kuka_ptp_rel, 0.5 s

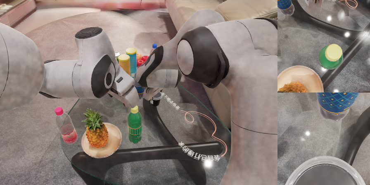R joints 14 29 -3 -117 16 153 -3, 609 -130 116, 11 12 -99, 71 -71 -1, 68. L joints -13 -24 -13 -152 -17 142 77, 385 52 308, 17 -18 -97, -71 -70 1, 69. Camera -93 9 760, 75 -5 -66, -7 -100 0

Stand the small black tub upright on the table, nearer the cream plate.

R: PTP_REL {A1 5.83, A2 -0.54, A3 0.20, A4 -0.62, A5 -2.12, A6 0.79, A7 7.84}
R: GRIP(61.7)
L: PTP_REL {A1 3.14, A2 -4.36, A3 3.02, A4 -0.16, A5 5.80, A6 -10.19, A7 3.10}
L: GRIP(70.4)
